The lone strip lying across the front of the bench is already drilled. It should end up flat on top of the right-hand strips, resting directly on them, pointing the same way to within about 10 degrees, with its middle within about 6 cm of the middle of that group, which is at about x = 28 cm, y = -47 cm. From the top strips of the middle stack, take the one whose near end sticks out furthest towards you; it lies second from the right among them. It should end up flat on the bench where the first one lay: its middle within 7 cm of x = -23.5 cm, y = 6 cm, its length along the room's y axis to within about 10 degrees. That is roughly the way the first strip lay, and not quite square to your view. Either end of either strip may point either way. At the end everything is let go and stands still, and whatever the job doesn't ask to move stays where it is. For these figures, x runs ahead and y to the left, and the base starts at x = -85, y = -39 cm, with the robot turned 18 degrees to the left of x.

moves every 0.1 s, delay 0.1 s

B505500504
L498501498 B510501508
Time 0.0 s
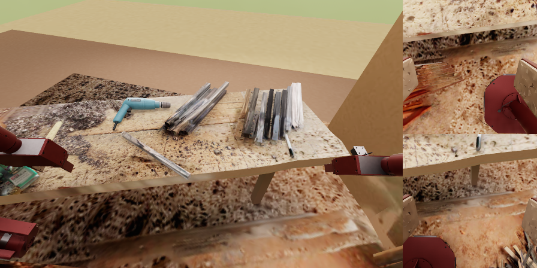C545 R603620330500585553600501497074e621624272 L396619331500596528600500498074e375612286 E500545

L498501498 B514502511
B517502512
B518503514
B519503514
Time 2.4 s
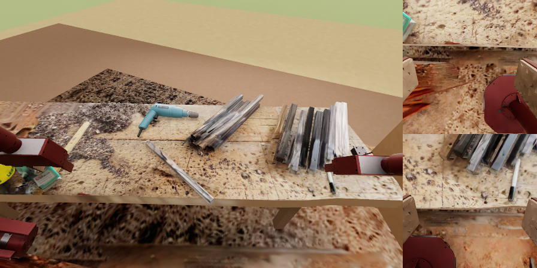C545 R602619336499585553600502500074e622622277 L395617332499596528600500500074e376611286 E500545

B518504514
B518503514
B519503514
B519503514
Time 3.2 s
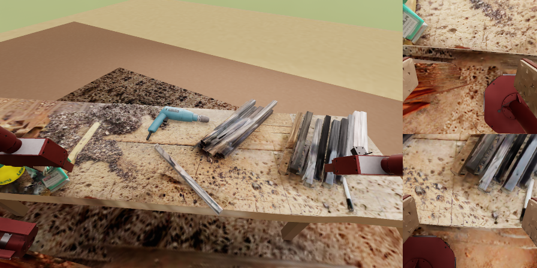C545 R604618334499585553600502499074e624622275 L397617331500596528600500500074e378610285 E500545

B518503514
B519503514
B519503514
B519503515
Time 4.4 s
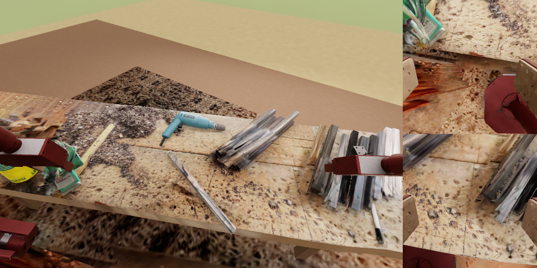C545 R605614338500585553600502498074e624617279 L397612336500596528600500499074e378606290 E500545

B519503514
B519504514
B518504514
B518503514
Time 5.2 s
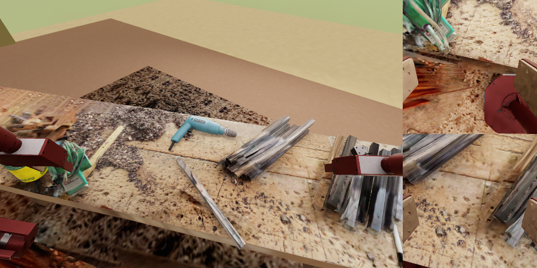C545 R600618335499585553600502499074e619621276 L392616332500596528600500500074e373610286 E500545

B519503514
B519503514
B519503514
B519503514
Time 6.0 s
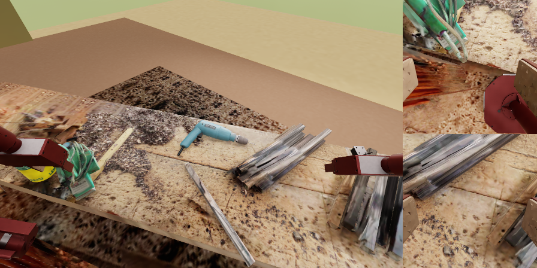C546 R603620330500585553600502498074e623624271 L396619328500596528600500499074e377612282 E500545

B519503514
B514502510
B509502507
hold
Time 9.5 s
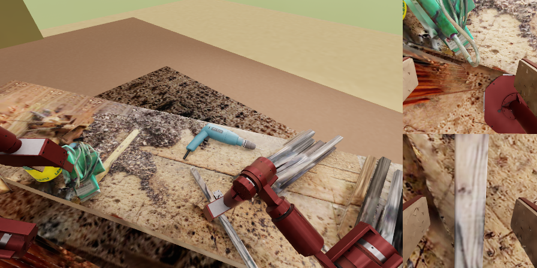C545 R519675328488597523588500548057e582630273 L398617335500596528600500499074e378611289 E500545

R500503500
R500503500
R500503500
R500502500
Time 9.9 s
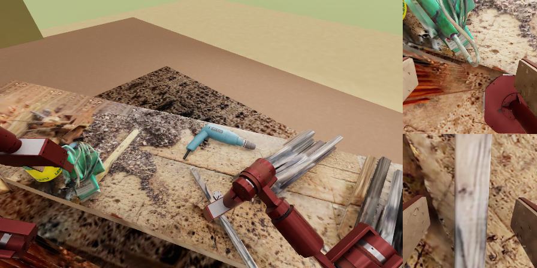C545 R519676329488597523588500548057e583630273 L398617335500596528600500499074e378611289 E500545

R499502500500501501500e504499503
R500503500e505499503
R500502501
R500502501
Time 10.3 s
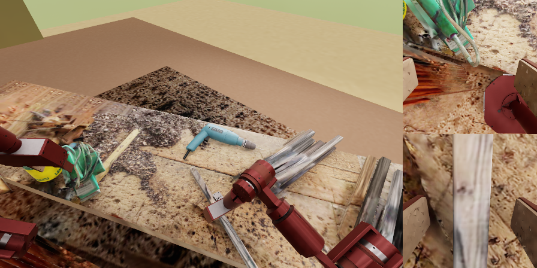C545 R519678328487597523588500547057e584630273 L398617335500596528600500499074e378611289 E500545

R500502500
R500502500
R500503500
R499502500
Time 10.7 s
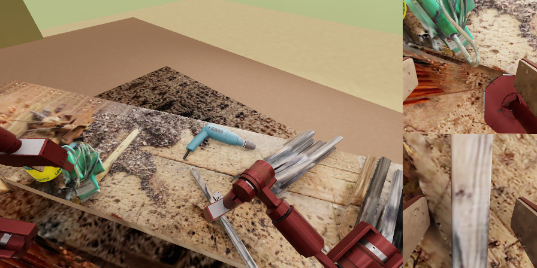C545 R519679329487596523588500547057e584630273 L398617335500596528600500499074e378611289 E500545

R499502500
R500501500
hold
hold
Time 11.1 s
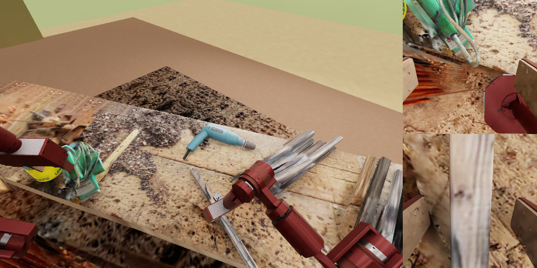C545 R519679329487596523588500547057e584630273 L398617335500596528600500499074e378611289 E500545

hold
R500500500500500500460
R500500500500500500460
R500500500500500500469
R500500500500500500478
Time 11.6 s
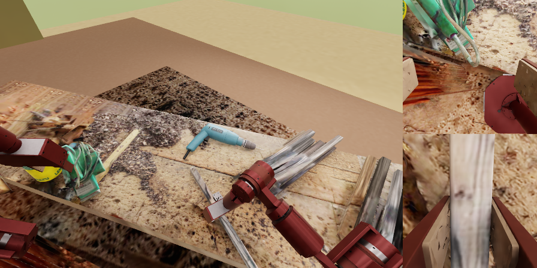C545 R519679329487596523588500547022e584630273 L398617335500596528600500499074e378611289 E500545

R500500500500500500478
R500500500500500500478
R500490500
R500480500
R501472501
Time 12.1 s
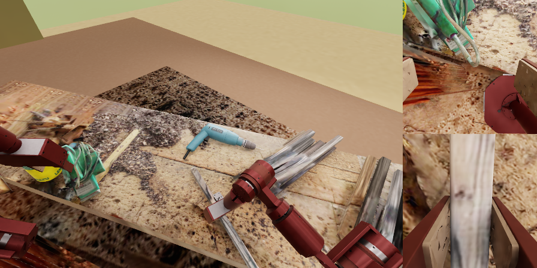C545 R520677328488597522588500547022e584630274 L398617335500596528600500499074e378611289 E500545

R500467501
R499465500
R499465500
R499481501
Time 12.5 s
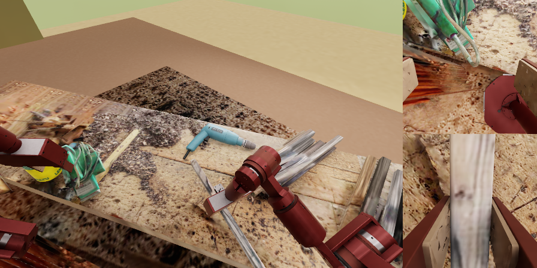C545 R519661328488597523588500547022e582626278 L398617335500596528600500499074e378611289 E500545

R500495501
hold
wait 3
R502500503e500500500
R508500510500503500490e502500501
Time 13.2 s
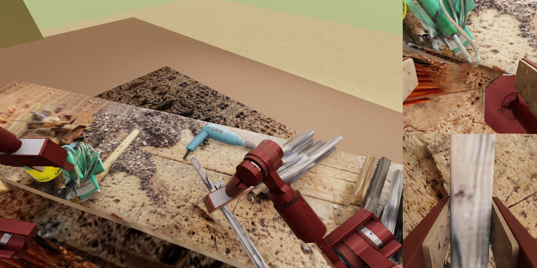C545 R519659329488597523588500548022e581625280 L398617335500596528600500499074e378611289 E500545

R517498520501506501490e506500502
R527497530502508502490e510500502
R538498538501511502490e512499503
R549498543501513501490e514499504
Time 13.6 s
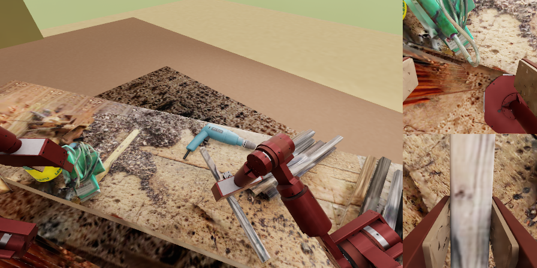C545 R531658341488596526593502537022e585625281 L398617335500596528600500499074e378611289 E500545

R561498546502515501490e517499504
R573499546502517501490e520499504
R584499544502518501490e523498504
R594501539502518500490e525497504
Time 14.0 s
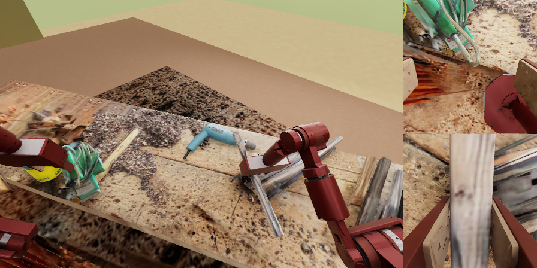C545 R557657359493595530599502516022e592624282 L398617335500596528600500499074e378611289 E500545

R604502532501519499490e526496503
R610503522500519500490e528495503
R614505512500519499490e530495502
R617506501500519499490e531494501
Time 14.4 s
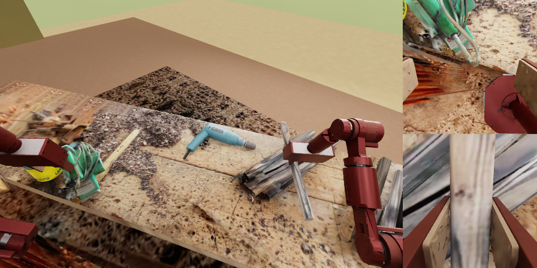C545 R609659372504595532599501485022e605621284 L398617335500596528600500499074e378611289 E500545

R615507490499519499490e531493500
R610507481498518499490e532492499
R604507473498516500490e531491498
R597508466499515500490e530491496
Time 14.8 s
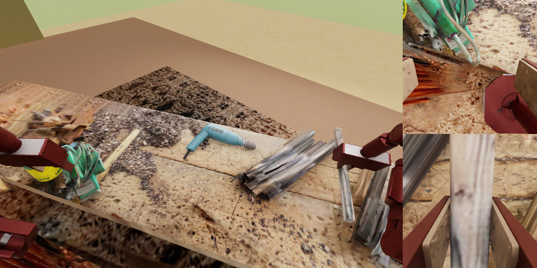C545 R652662366512595529593500462022e617619284 L398617335500596528600500499074e378611289 E500545

R587508461498514500490e529492494
R576508459498512501490e528491494
R566507459499510501490e525491493
R556506461499509501490e523492494
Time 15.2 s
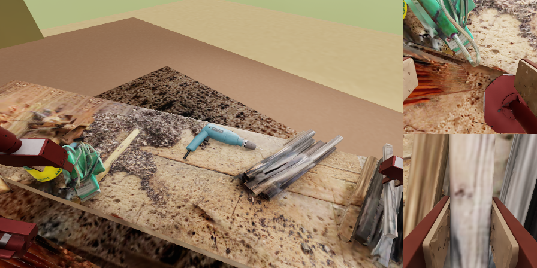C545 R688665349516596524584499445022e629615281 L398617335500596528600500499074e378611289 E500545

R546506465499508501490e521492494
R537505470499506501490e518493495
R528503475499504501490e514494496
R519502482500503501490e510496497
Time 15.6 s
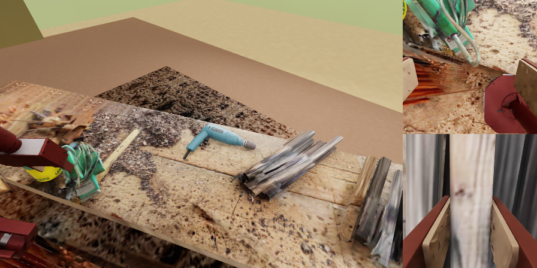C545 R707668334517596520577499437022e637612279 L398617335500596528600500499074e379611289 E500545

R511502490e505498498
R504501497e502499499
hold
hold
